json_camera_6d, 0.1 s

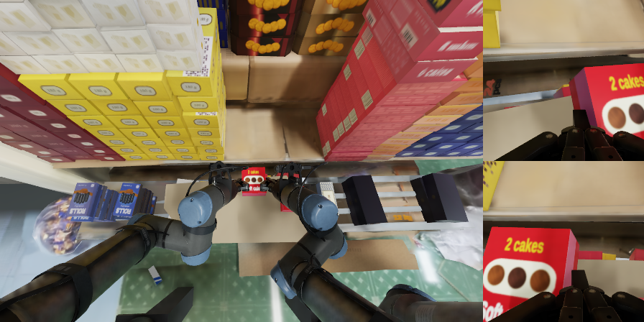R 103 75 728, -27 -16 95, 96 -5 27, 0. L -8 78 728, 34 -13 93, 94 3 -34, 0. Camera 1294, 2 -38 -93
{"right": {"position": [0.103, 0.075, 0.728], "rotation": [-0.005, -0.986, -0.166, 0.962, -0.050, 0.270], "gripper": 0.000}, "left": {"position": [-0.008, 0.078, 0.728], "rotation": [-0.017, -0.992, -0.128, 0.939, 0.028, -0.343], "gripper": 0.000}}

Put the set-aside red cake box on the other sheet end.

{"right": {"position": [0.083, 0.080, 0.728], "rotation": [-0.013, -0.986, -0.166, 0.958, -0.060, 0.282], "gripper": 0.000}, "left": {"position": [-0.021, 0.084, 0.727], "rotation": [-0.015, -0.991, -0.131, 0.936, 0.032, -0.352], "gripper": 0.000}}
